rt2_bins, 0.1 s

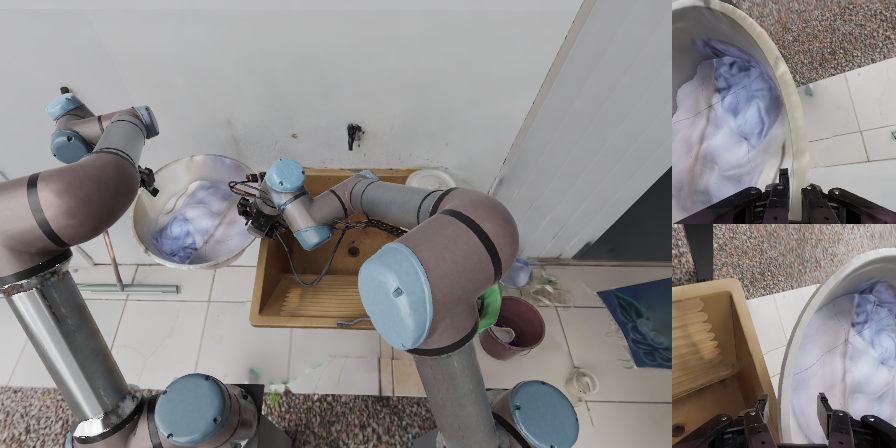R 477 280 948, 18 38 -91, 28 87 42, 50. L 593 603 942, -10 -35 -93, 24 90 -36, 8. Camera -104 45 1856, 54 2 -84, 2 -100 -1

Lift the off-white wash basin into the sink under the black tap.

0 129 129 126 128 128 128 121 128 128 128 128 128 128 255
